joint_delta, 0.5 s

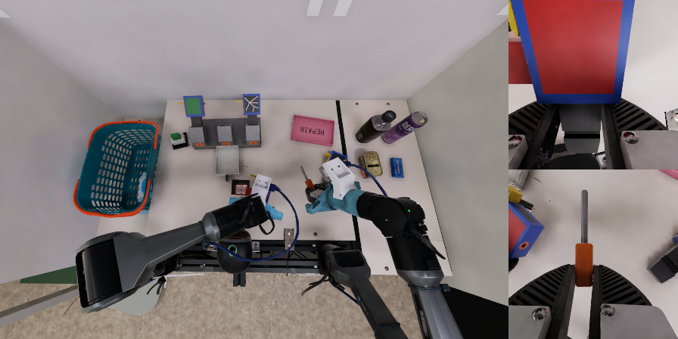R joints 2 56 -44 20 63 -25, 205 -203 154, 32 33 -89, 42 -89 -17, 16. L joints -68 102 -72 4 61 -51, 157 -30 60, 10 -6 -99, -30 -95 3, 36. Camera 111 -27 698, 28 1 -96, 1 -100 -1

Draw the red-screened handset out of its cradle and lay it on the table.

R500500500500500502484 L538585443422551521464
